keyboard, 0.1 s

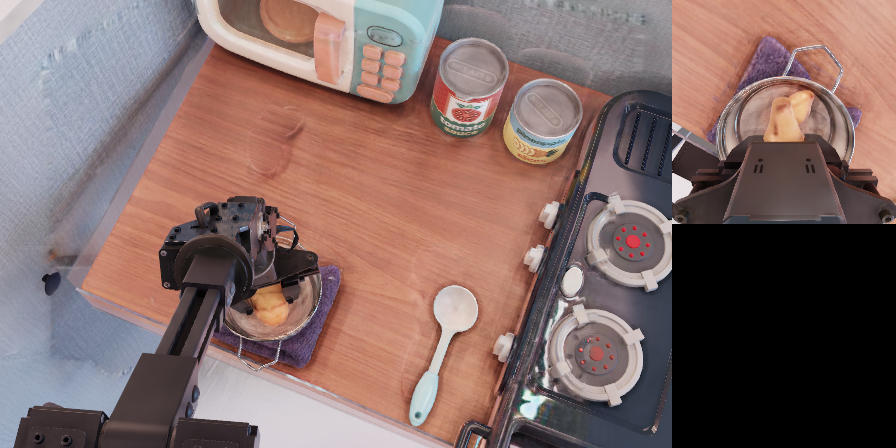R -62 720 220, 5 100 1, 97 -6 24, 30. Camera 767, 0 93 37, 100 0 0

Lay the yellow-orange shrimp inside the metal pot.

> d1 f3 x30
